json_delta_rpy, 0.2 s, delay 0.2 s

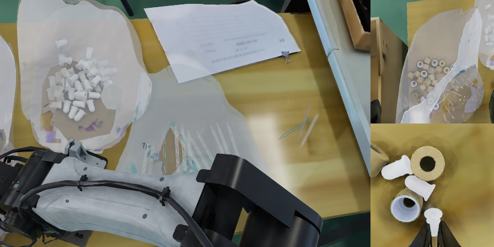R 187 45 17, 18 -8 -98, -40 -92 0, 9. L 279 291 314, 50 -1 -87, -1 -100 0, 98. Camera 9 -5 707, 44 -20 -88, -9 -98 18

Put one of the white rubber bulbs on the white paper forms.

{"right": {"position": {"x": 7.5, "y": -14.7, "z": 19.2}, "rotation": {"roll": -0.4, "pitch": -0.2, "yaw": -0.8}, "grip": 0.06}}
